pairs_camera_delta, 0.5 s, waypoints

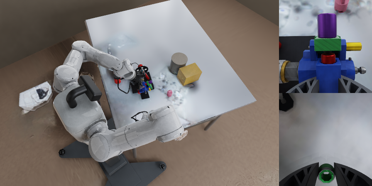R 51 235 1193, -6 32 95, 30 -90 32, 21. L 18 -51 1259, 44 36 82, 23 84 -49, 25. Camera 1199, 0 -51 -86

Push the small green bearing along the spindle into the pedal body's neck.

R: position x=+0 y=-88 z=+22 rotation rx=+33.1 ry=-7.2 rz=+5.4 grip=-21 | L: rotation rx=-0.1 ry=+0.0 rz=+0.0 grip=-25
